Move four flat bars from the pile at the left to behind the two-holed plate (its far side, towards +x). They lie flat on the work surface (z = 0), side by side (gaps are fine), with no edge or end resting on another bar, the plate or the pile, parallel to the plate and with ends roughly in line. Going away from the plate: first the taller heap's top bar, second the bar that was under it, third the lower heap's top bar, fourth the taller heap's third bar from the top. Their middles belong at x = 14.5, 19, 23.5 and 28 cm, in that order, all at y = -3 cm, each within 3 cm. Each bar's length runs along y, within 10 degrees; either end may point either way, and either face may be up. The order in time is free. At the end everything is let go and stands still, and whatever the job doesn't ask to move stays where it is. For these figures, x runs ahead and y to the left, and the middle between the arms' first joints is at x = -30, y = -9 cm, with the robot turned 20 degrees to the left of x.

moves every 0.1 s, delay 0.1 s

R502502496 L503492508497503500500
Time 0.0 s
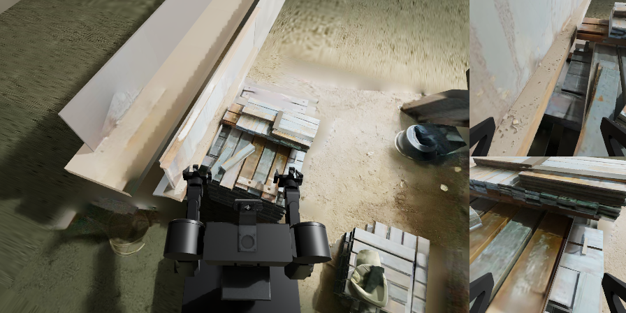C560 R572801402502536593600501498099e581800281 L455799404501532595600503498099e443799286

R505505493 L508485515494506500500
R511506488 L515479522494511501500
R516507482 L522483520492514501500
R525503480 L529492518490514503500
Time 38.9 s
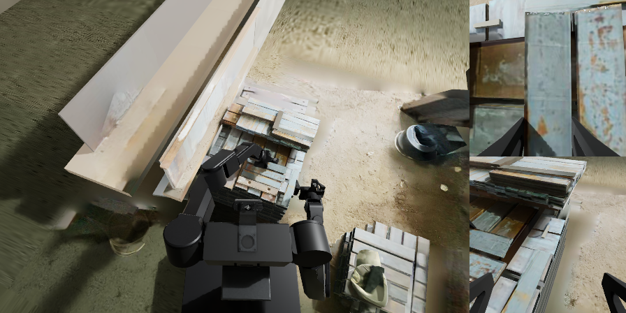C560 R596797384502536593600501497099e597791262 L552819419552585505466526410042e477743373

L499505494
L498504491
L499502488
L498501489
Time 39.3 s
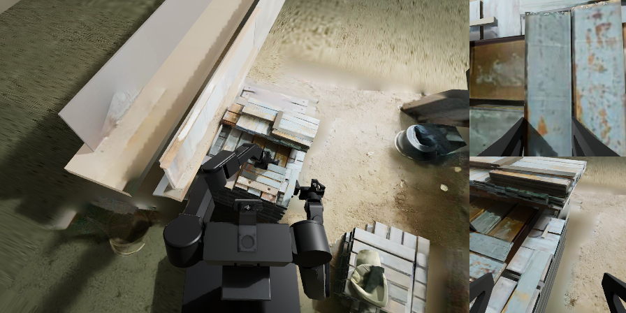C560 R596797384502536593600501497099e597791262 L553820417550586505465526410042e477744373

L497502491
L498502492
L498503494498500499514
L498503495498500499510
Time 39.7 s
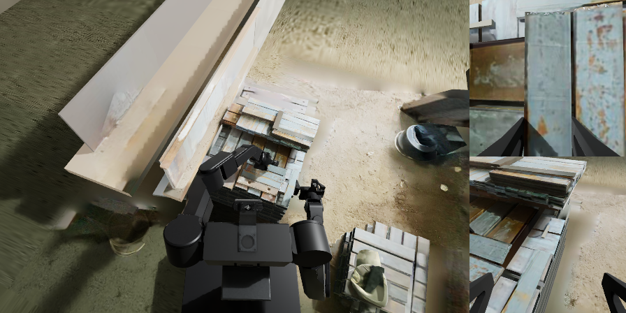C560 R596797384502536593600501497099e597791262 L552820416551586506465527410043e474746373

L498504495498500499507
L497506495
L495507495
L495506497
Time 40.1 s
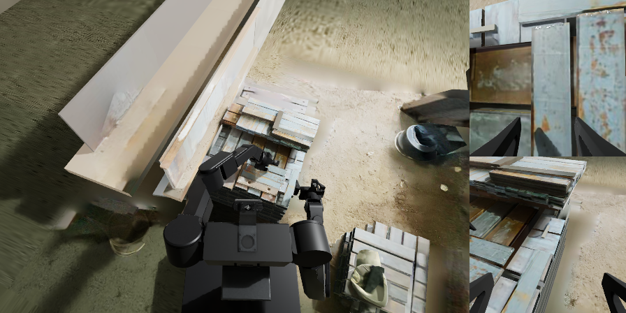C560 R596797384502536593600501497099e597791262 L553819416552585505465527410050e474746373

L495499499
L496493500
L499483499
L500478498
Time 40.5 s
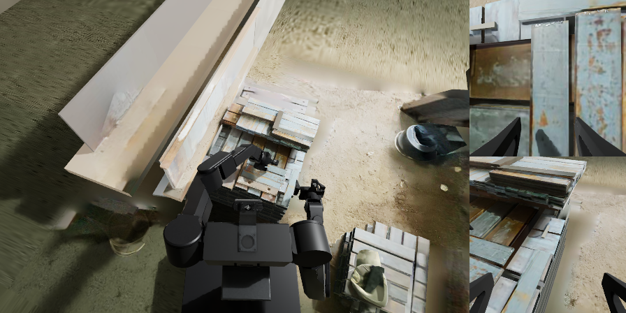C560 R596797384502536593600501497099e597791262 L552817415551586504466525409050e471746373

L497480501500495499500
L493485504499489500500
L486494505497485500500
L482503503495482499500e478519491
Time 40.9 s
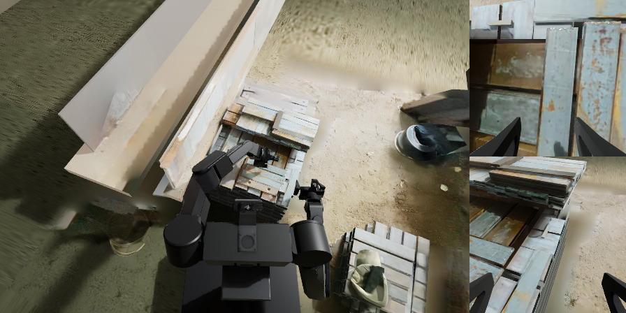C560 R596797384502536593600501497099e597791262 L549810417549586510479523405050e464749372

L473503507495481499507
L465501510496483501507
L479499506498489499500
L480500505498490499505
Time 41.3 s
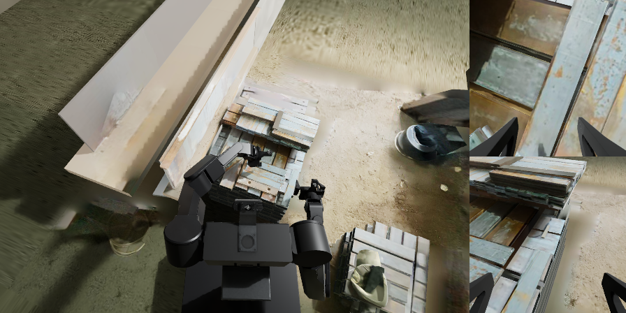C560 R596797384502536593600501497099e597791262 L537811421546587517503517402056e455755369

L474500507497486499504
L478500506498489499500
L471503508497488499505
L471501509496485498505
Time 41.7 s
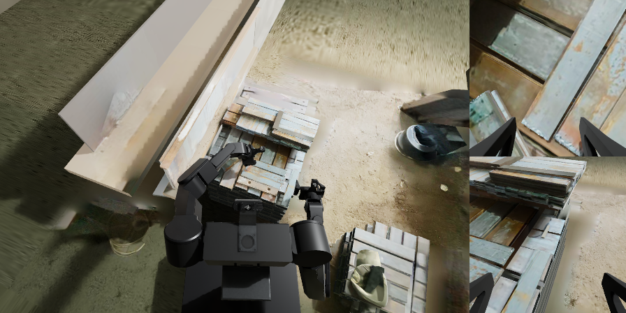C560 R596797384502536593600501497099e597791262 L529810423544588520518514403060e448758366

L476501506497489499500
L473502507497487499505
L474501508496483498505
L481501504498490498500
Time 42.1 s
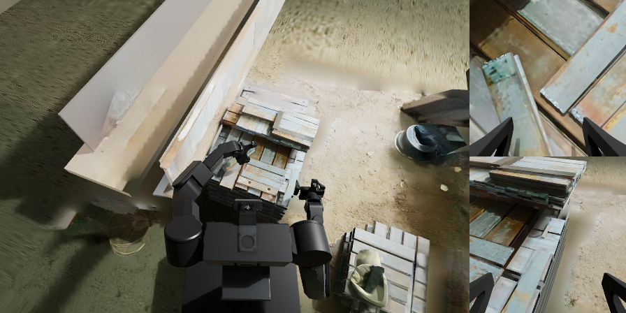C560 R596797384502536593600501497099e597791262 L518810427540588525538508408066e443761363

L484504503498489499505
L484504504497484498504
L491504500497490497500e499513490
L492509499497490498500e502514490
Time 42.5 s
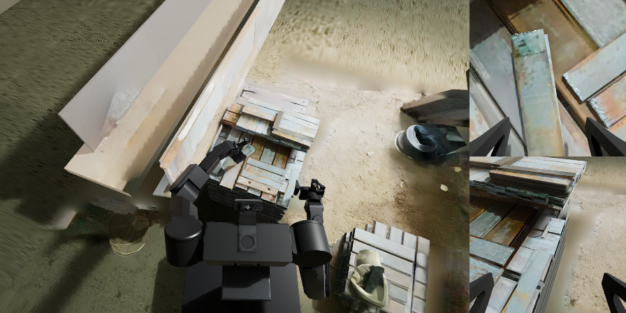C560 R596797384502536593600501497099e597791262 L511811430538588529556503417070e439765359

L494510502497485498500
L499508499498492499500
L507508496500499499500
L507507499
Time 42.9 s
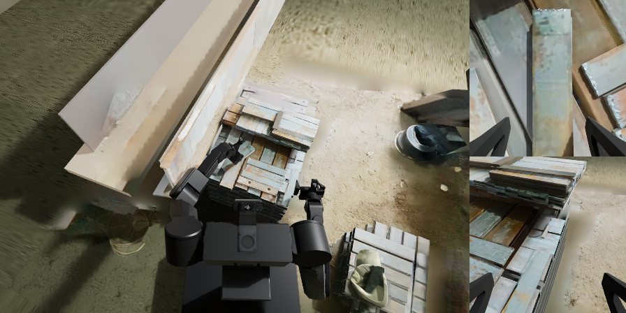C560 R596797384502536593600501497099e597791262 L507814431535588531567500426070e439768356

L505510498499499500500
L504509497
L503510497
L502512498
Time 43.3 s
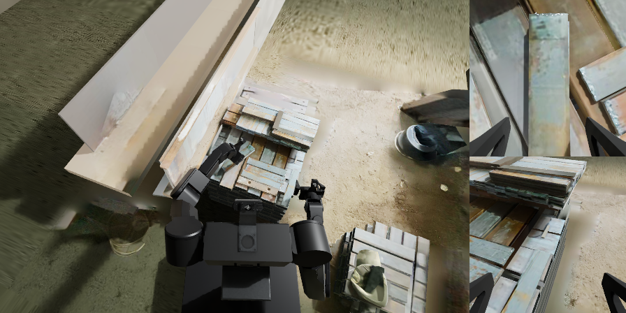C560 R596797384502536593600501497099e597791262 L508815431536588532567500426070e440769356

L502513498
L502511497
L503509497
L504508497
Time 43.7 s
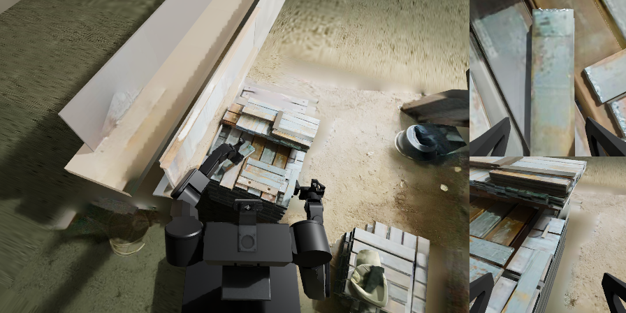C560 R596797384502536593600501497099e597791262 L507817431535588533568500427070e440769356

L503506497
L504505496
L504505497
L504505497
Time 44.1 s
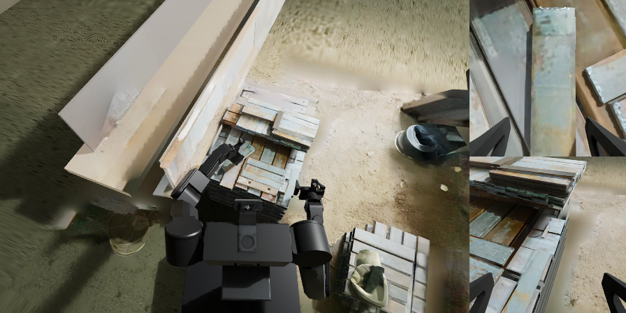C560 R596797384502536593600501497099e597791262 L508818431535588533568500427070e440769356

L503504498
L501503498
L500502499
hold
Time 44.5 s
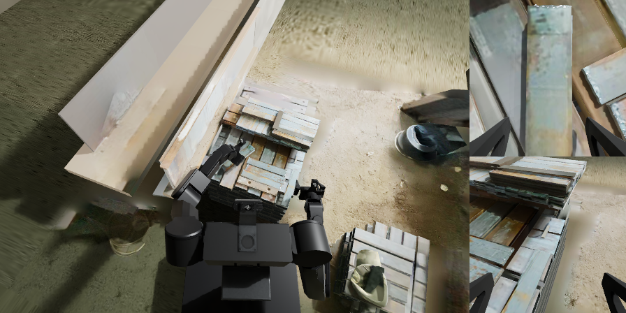C560 R596797384502536593600501497099e597791262 L508819431535588532568500426070e441769356

hold
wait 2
L500499500500500500492
L500499500500500500492
L500499500500500500460
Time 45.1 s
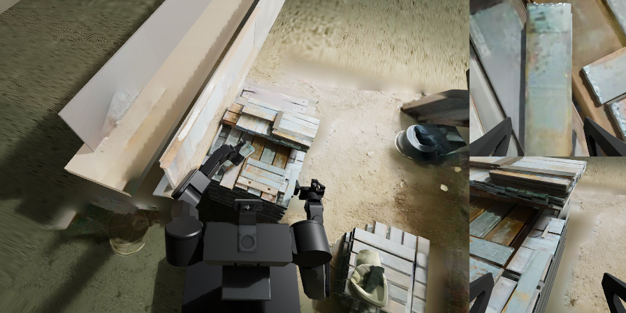C560 R596797384502536593600501497099e597791262 L508819430535588532568500426062e441769356

L500498500500500500465
L501498500500500500480
L501498500500500500487
L500499500500500500487
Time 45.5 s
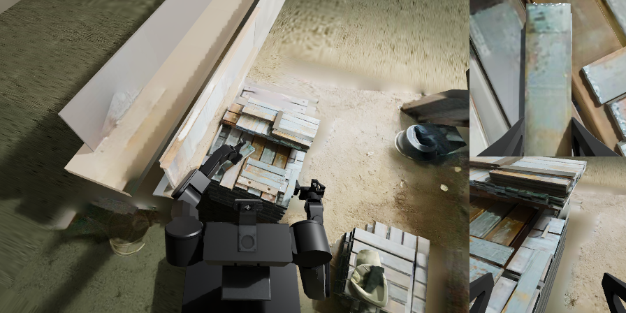C560 R596797384502536593600501497099e597791262 L508819430535588532568500426042e441769356

L500499500500500500487
L500494501
L500489502
L500478505
L501469506
L504464510505503499490
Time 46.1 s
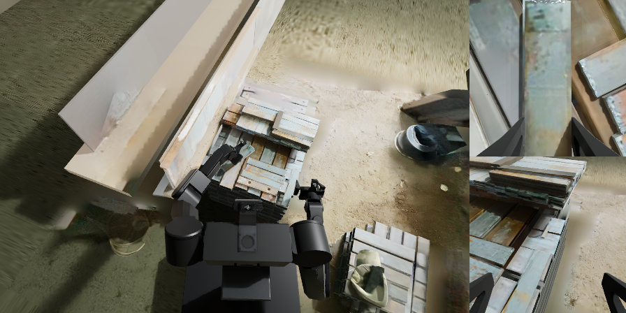C560 R596797384502536593600501497099e597791262 L508818428532591527567499426042e441769356

L507461514507507498490
L513467514509513500490
L516476511510516502490
L521485508509516504490
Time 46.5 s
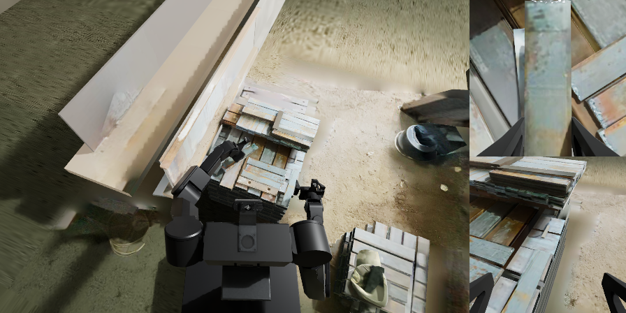C560 R596797384502536593600501497099e597791262 L512811429536589528557504418042e442766359

L525490507508516503490
L537486507509517501490
L541483507510517501490
L541483507509518501490
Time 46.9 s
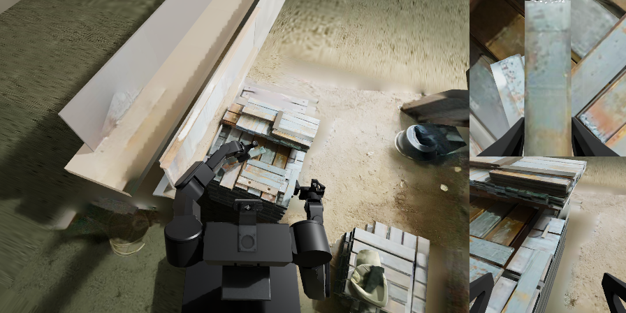C560 R596797384502536593600501497099e597791262 L524811429538588528532516407042e448760365

L539486507509517501490
L537487507509516500490
L537487505508517500490
L537489505509516500490
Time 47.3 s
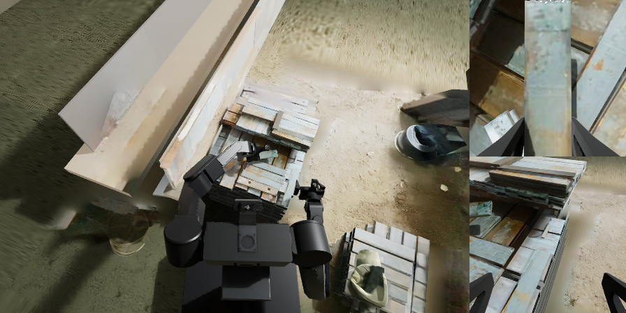C560 R596797384502536593600501497099e597791262 L537811429544586527510525404042e457754369

L535489506509515499490
L523489504505510499490
L517493505505509500490
L515495506507511498490
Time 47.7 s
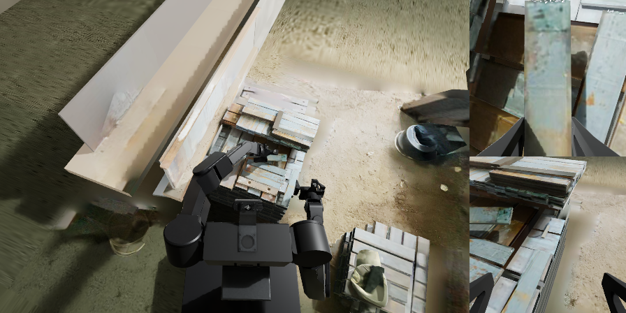C560 R596797384502536593600501497099e597791262 L550812428550583525489535407042e468748373

L515494504506510499490
L514494502505509499490
L512494503505509498490
L508495504505507498490
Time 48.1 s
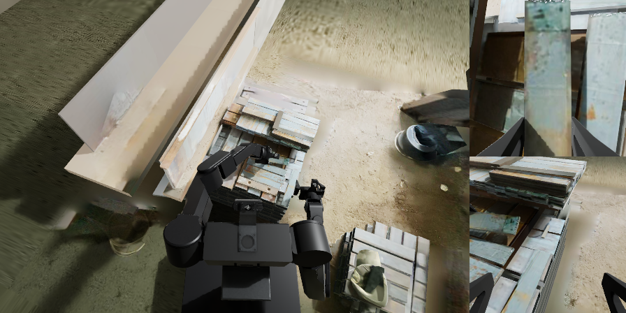C560 R596797384502536593600501497099e597791262 L554815426554581522476540411042e473745373

L506495505504506499490
L507492506504505498490
L507491507504504498490
L508491508504504498490
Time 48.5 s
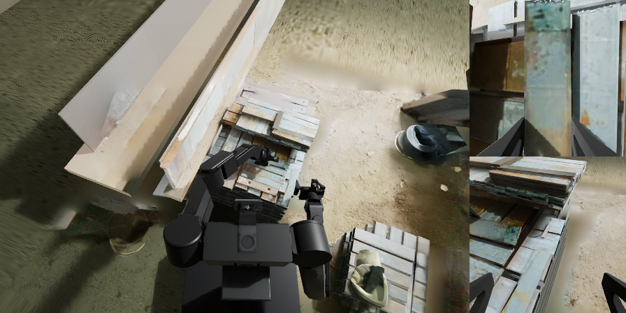C560 R596797384502536593600501497099e597791262 L555818425556580519470542414042e476744373

L505491509504502499490
L505489508503500498490
L504490507502500498490
L504490506502500498490
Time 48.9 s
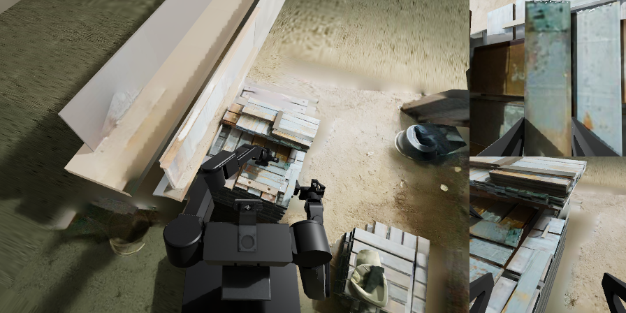C560 R596797384502536593600501497099e597791262 L555818426556580519468543415042e477744373

L503490507
L504490506
L504490506
L504490506
L504490506
L503490505
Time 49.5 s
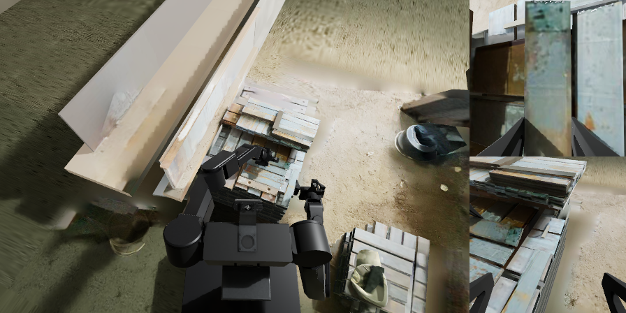C560 R596797384502536593600501497099e597791262 L555818426557580520469543416042e477743373

L503491505
L503494503
L503497500
L502499499
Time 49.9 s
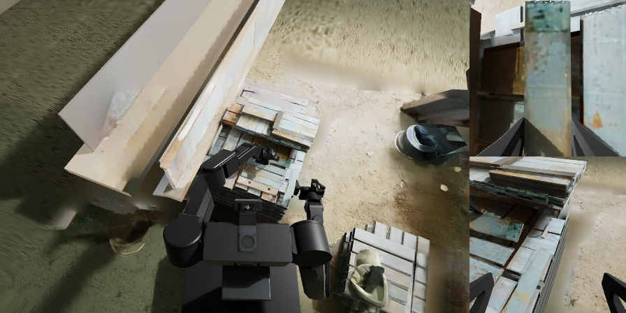C560 R596797384502536593600501497099e597791262 L556816427557579521469545416042e477743374

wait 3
L502504499
L503508499
L502512498
L498515498
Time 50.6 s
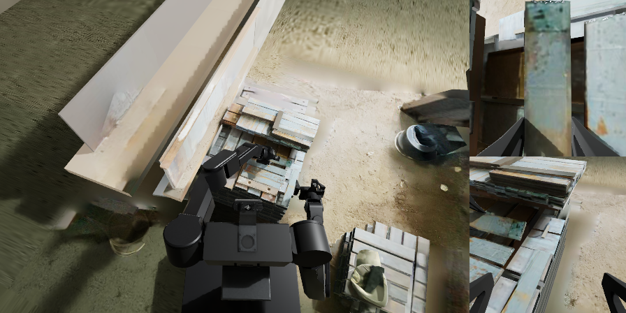C560 R596797384502536593600501497099e597791262 L558816428559578521469546417042e479743373

L495515498
L493513499
L494510497498499502490
L495508494497498502490
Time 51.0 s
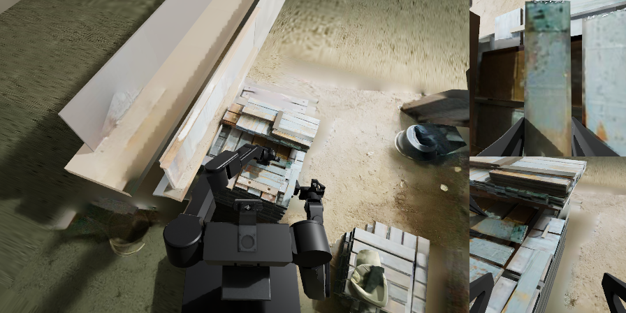C560 R596797384502536593600501497099e597791262 L557818428558579521469546416042e480743373

L495508492496498502490
L497506489494498500490
L495505492495498501490
L495505493496499501490
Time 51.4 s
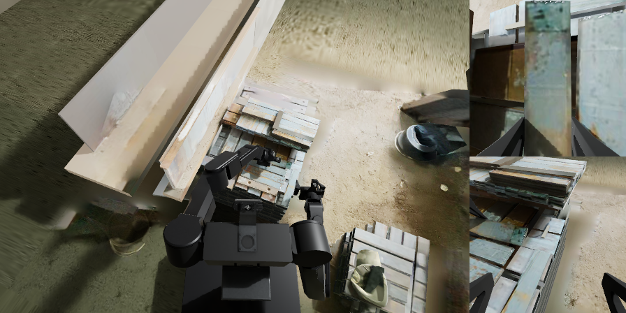C560 R596797384502536593600501497099e597791262 L558819426556580520471542414042e480744373

L495505494497499500490
L495506495497499500490
L494507496497499500490
L494507496
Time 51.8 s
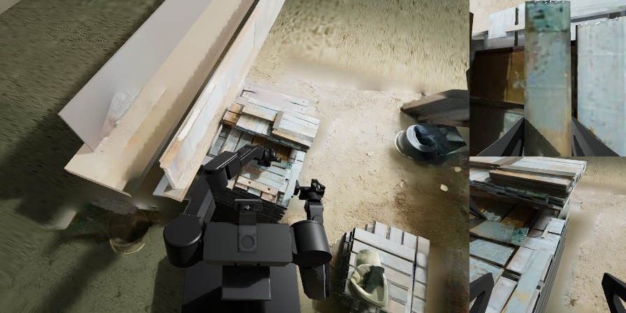C560 R596797384502536593600501497099e597791262 L558818425556580520471541414042e479744373

L493508497
L494507496
L494507497
L495506498
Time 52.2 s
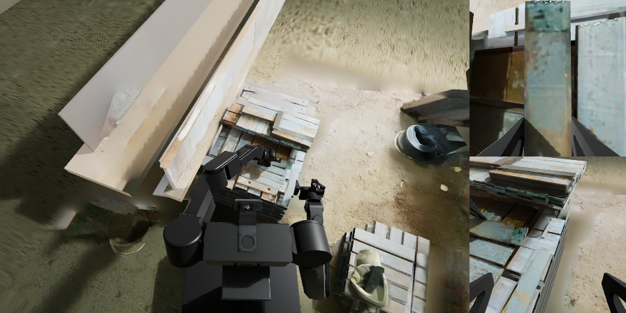C560 R596797384502536593600501497099e597791262 L557819425556581519472541413042e479744373

L497505498
L497504498
L497504498
L498504498
L498504498
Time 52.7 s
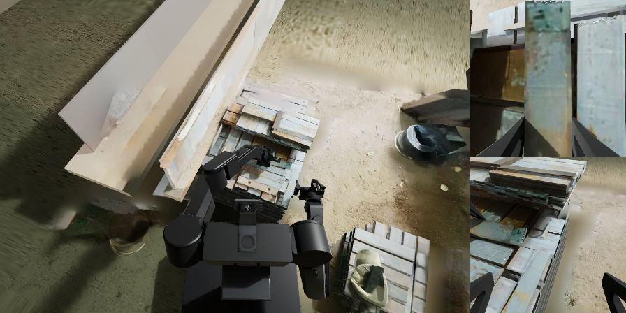C560 R596797384502536593600501497099e597791262 L557819425556580519472540413042e479744373

L498504499
L498504498
L499503498
L499503498
L499503499
L499503499
L500502498
L500502498
L500502499
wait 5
L500503500500500502490
L499504501501500503490
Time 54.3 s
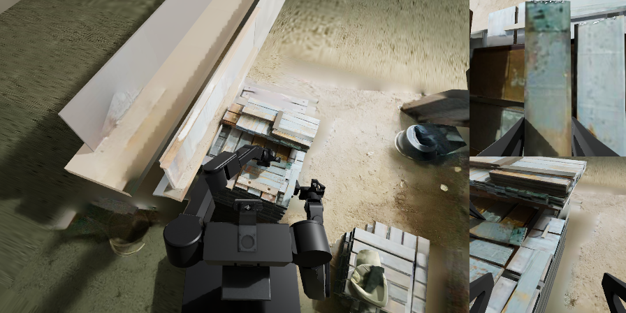C560 R596797384502536593600501497099e597791262 L557819425557580519473540412042e479745373

L498505502501499503490
L498506502501499503490
L498506501501499503514
L498504501501500502510
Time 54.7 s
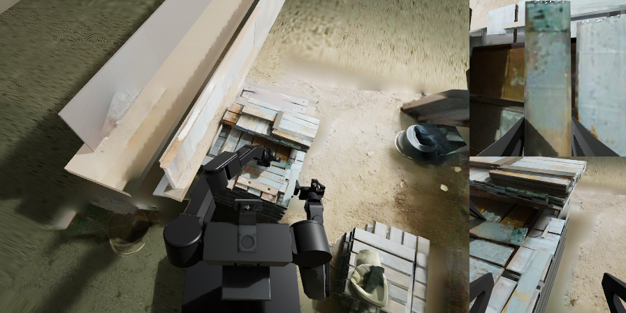C560 R596797384502536593600501497099e597791262 L557819425556581519473540412042e479744373

L498503500500500502507
L497504500
L497504500
L497504500
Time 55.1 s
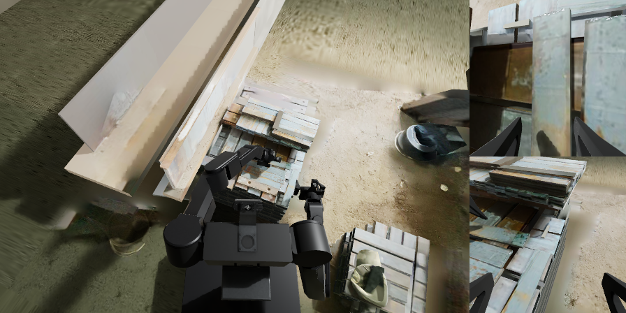C560 R596797384502536593600501497099e597791262 L557819425556581520473540412049e480744372

R500500501498497500500 L497496501
R499500502496493500500 L497490502
R500498506494488498500 L499479501
R501499507491486498500 L497469502501499500500
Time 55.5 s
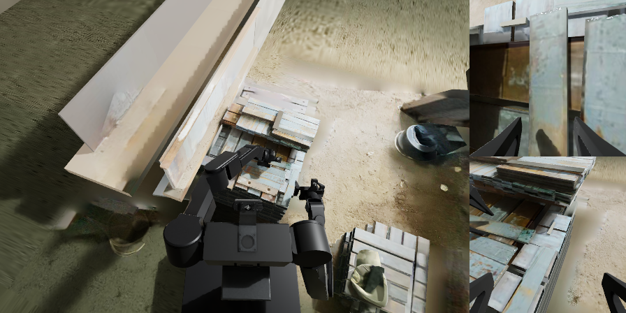C560 R594798384492542590600502507099e603789264 L556819424552583518472537411049e477745373

R501498513491485497500 L492460504499494498500
R497496516493484497500 L490452505498489497500
R496499516493485497500 L484455504498488497511
R497501514492487496500 L480460500498489496511
